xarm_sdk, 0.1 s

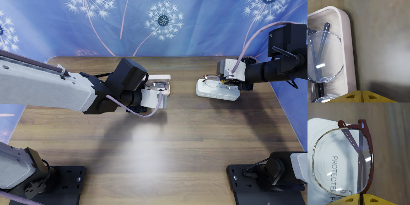R 315 -241 83, 46 45 -77, 88 -10 47, 1. L 265 28 31, 43 -46 -78, -86 6 -51, 0. Camera -14 12 498, 48 -1 -87, -1 -100 0
right.set_servo_cartesian([314.8, -241.4, 83.2, 148.5, -26.1, 98.6])
right.set_gripper_position(13)
left.set_servo_cartesian([264.8, 28.3, 31.5, -146.6, -21.5, -107.4])
left.set_gripper_position(0)

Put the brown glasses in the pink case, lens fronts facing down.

right.set_servo_cartesian([314.8, -241.4, 83.2, 148.5, -26.1, 98.5])
right.set_gripper_position(0)
left.set_servo_cartesian([293.0, 29.3, 33.6, -143.6, -23.1, -105.4])
